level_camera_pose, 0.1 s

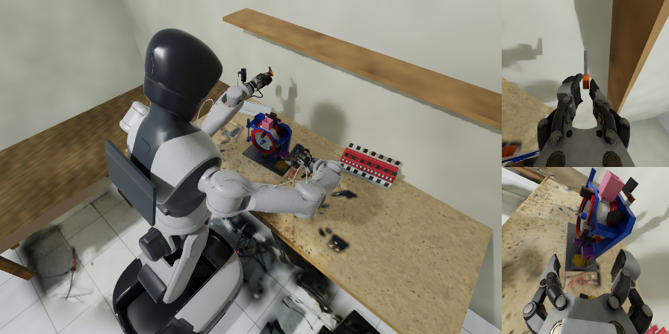R 212 947 869, -64 26 72, 61 -40 68, 100. L 99 710 1219, 73 -12 68, 5 -97 -22, 11. Camera 1164, 0 77 63, 100 0 0
R553737467436526572561460568100 L525678555573488568505403478011

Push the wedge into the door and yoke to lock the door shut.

L527673552573485567501403478000
